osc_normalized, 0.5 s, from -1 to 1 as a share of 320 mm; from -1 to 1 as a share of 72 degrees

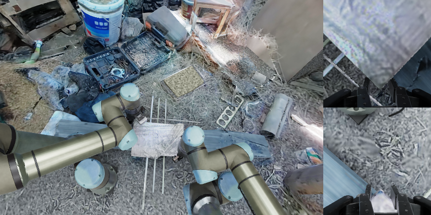R 131 -100 117, -1 4 -100, -70 71 4, 35. L 293 162 129, 0 6 -100, -73 68 4, 36. Camera -93 -7 1045, 47 3 -88, 8 -100 1

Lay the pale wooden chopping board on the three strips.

[-0.032, 0.010, -0.060, -0.001, 0.000, -0.004, 0.18, -0.030, 0.010, -0.059, 0.000, 0.000, 0.000, 0.19]
